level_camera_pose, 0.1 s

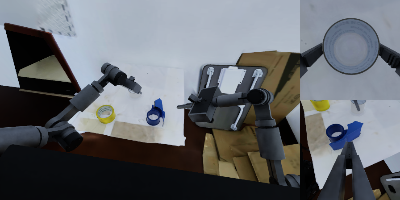R 143 560 396, -62 70 37, 51 0 86, 0. L -93 653 590, 27 87 41, 84 -1 -54, 80. Base. Head 8 52. Camera 693, 0 79 62, 100 0 0
R536640349438570537551500586000 L477663397527587541584499446080 B500500500 E500500

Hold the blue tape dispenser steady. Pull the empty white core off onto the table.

L477665398527587541584499446068
